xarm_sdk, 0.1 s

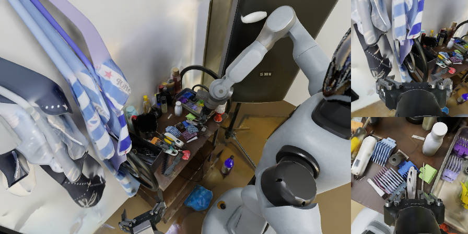R 459 -62 12, 22 13 -97, 49 -87 0, 32. L 295 467 223, 74 -30 -60, -35 -93 3, 102. Camera 61 533 917, 45 -46 -77, -72 -69 0
right.set_servo_cartesian([458.7, -62.2, 12.3, -179.9, -15.0, 29.3])
right.set_gripper_position(271)
left.set_servo_cartesian([295.5, 466.7, 223.4, 176.9, -53.1, -18.3])
left.set_gripper_position(850)

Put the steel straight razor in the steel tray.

right.set_servo_cartesian([458.7, -62.2, 12.3, -179.8, -15.0, 29.2])
right.set_gripper_position(49)
